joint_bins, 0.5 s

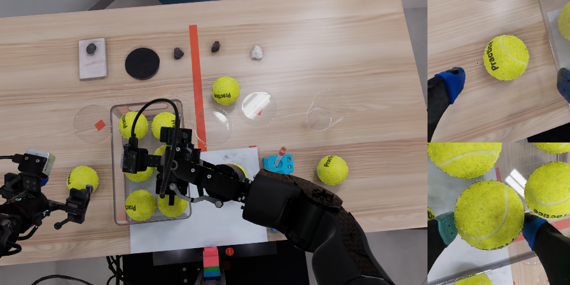R joints 36 0 -73 64 17 17 -61, 272 69 60, 23 19 -95, 97 -16 20, 62. L joints 5 -76 39 93 -71 -4 19, 233 275 98, 44 -24 -87, -32 -94 10, 92. Camera 128 -10 816, 22 -2 -97, -9 -100 0

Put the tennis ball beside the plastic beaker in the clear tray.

125 125 130 118 120 134 137 133 129 128 128 128 129 127 127 254
